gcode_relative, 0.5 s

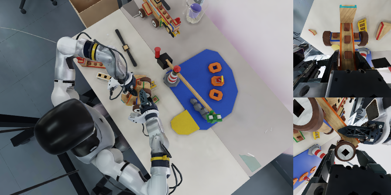R 260 -19 212, 37 83 -42, -17 50 85, 51. L 240 28 171, 10 -49 -87, 59 73 -35, 31. Camera 177 -135 900, 11 15 -98, 78 -63 0

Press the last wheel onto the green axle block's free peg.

T1 G91 G1 X-5.8 Y5.3 Z2.9 A0.0 B0.0 C0.1 S17.7
T2 G91 G1 X0.5 Y-0.2 Z0.0 A0.2 B-0.1 C0.1 S0.0
